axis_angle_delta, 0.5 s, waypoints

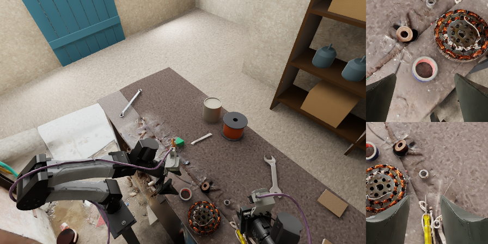R 325 -66 139, 44 80 -42, 88 -48 0, 41. L 236 179 96, 59 -67 -45, -74 -67 3, 80. Camera -4 -133 845, 45 53 -72, 76 -65 0

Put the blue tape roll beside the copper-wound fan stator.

right position: 0.0 0.0 0.0; rotation: 0.73 -0.61 0.33 0.1; gripper: 4.2
left position: 0.2 0.1 1.7; rotation: -0.24 -0.71 -0.67 2.4
